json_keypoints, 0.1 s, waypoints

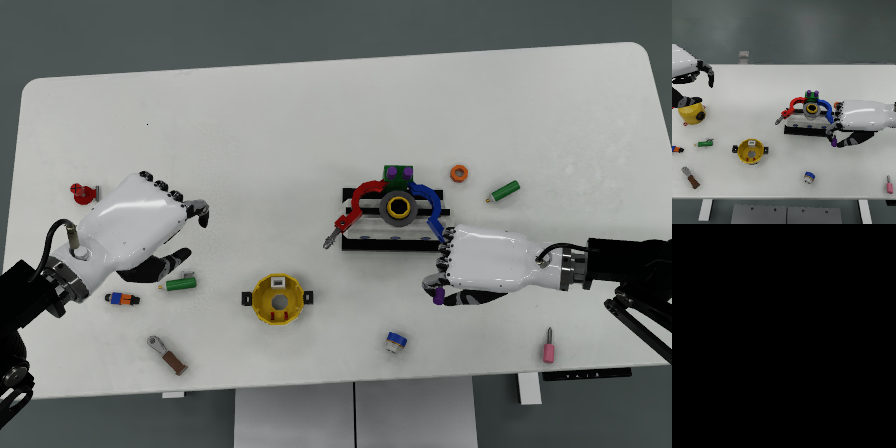R 302 -111 164, -46 49 -74, 39 86 32, 13, tips -41 131 185, -46 166 205, -49 122 151, -69 128 142, -89 134 133. L 356 194 275, 8 -50 -86, 77 -52 37, 31, tips 37 96 198, 41 162 211, 44 111 155, 65 115 148, 87 119 142. Camera 158 27 959, 30 0 -95, 0 -100 0
{"right": {"points": [357.6, -169.3, 253.1, 296.0, -125.1, 158.7, 308.8, -96.7, 169.4], "thumb": [-41.2, 130.7, 185.5], "index": [-45.7, 166.4, 204.5], "middle": [-49.2, 121.8, 151.5], "ring": [-68.9, 128.0, 141.7], "little": [-88.7, 134.4, 132.8]}, "left": {"points": [346.9, 254.4, 378.4, 375.9, 180.9, 284.6, 336.7, 207.6, 265.4], "thumb": [37.4, 95.5, 198.1], "index": [40.7, 161.8, 210.6], "middle": [43.8, 111.4, 154.9], "ring": [65.5, 115.3, 148.4], "little": [87.0, 118.6, 142.2]}}

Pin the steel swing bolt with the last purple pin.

{"right": {"points": [367.3, -162.2, 266.8, 307.6, -104.0, 179.9, 316.4, -87.6, 187.1], "index": [-45.7, 166.2, 204.5], "middle": [-49.2, 121.8, 151.4], "ring": [-68.9, 128.0, 141.6], "little": [-88.7, 134.4, 132.7]}, "left": {"points": [347.0, 227.5, 389.3, 378.9, 152.9, 296.4, 337.5, 184.9, 273.9], "thumb": [37.4, 95.7, 198.1], "index": [40.7, 161.6, 210.6]}}
